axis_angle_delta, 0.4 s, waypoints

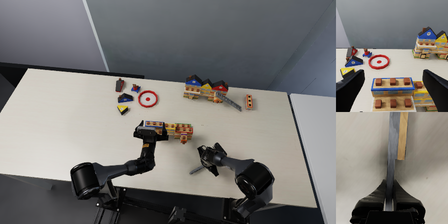R 211 -166 18, 14 -22 -96, -83 -56 1, 10. L 313 140 199, 97 0 -23, 0 -100 2, 97. Camera -120 43 1056, 51 3 -86, 10 -99 3

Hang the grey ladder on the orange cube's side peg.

right position: 0.0 0.3 2.7; rotation: 0.78 -0.41 0.46 4.1; gripper: 0.0
left position: -3.2 -1.4 2.5; rotation: 0.36 -0.24 -0.90 20.3; gripper: 9.7
